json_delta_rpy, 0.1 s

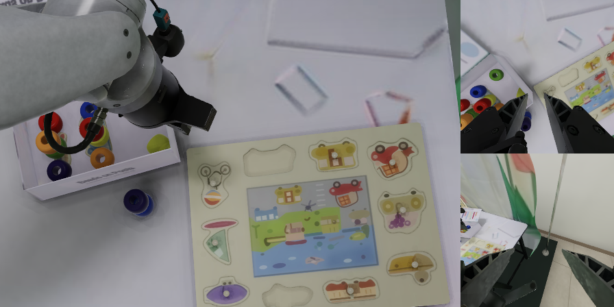R 354 -396 328, 75 31 -58, 38 -92 0, 78. L 405 175 90, 2 -10 -99, -37 -93 9, 27. Camera 154 6 858, 27 13 -95, 4 -99 -12

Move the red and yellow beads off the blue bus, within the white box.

{"left": {"position": {"x": 1.3, "y": 13.9, "z": -1.5}, "rotation": {"roll": -0.6, "pitch": 0.5, "yaw": 4.2}, "grip": 0.42}}
